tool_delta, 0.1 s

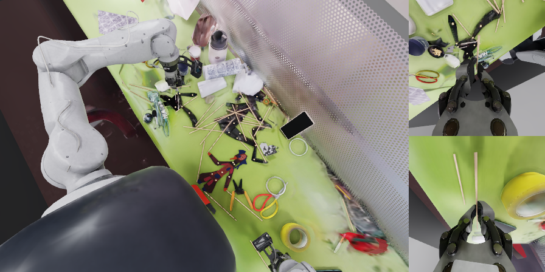R 281 965 -249, 1 100 1, 83 -1 55, 2. L -127 846 439, 2 98 -21, -5 -21 -98, 0. Camera 1028, 0 97 25, 100 0 0

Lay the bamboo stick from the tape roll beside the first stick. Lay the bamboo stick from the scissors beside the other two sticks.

R500488531501500500498 L522526506494504498499
